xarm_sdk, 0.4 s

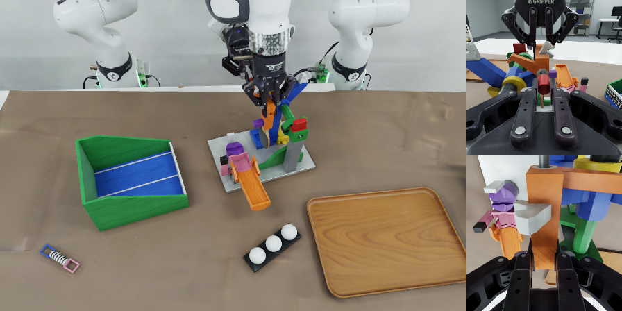R 403 78 206, 24 9 -97, -30 95 1, 23. L 287 41 199, 95 24 -18, 25 -97 -1, 19. Camera 1030 -45 896, -58 3 -82, 2 100 2
right.set_servo_cartesian([403.3, 78.1, 205.6, 179.5, 14.9, -162.6])
right.set_gripper_position(219)
left.set_servo_cartesian([286.7, 40.8, 198.7, -177.1, -79.9, 11.4])
left.set_gripper_position(180)

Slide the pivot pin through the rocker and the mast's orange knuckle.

right.set_servo_cartesian([402.1, 78.2, 205.6, 179.5, 14.9, -162.6])
right.set_gripper_position(340)
left.set_servo_cartesian([284.8, 40.0, 199.7, -178.8, -80.1, 13.0])
left.set_gripper_position(0)
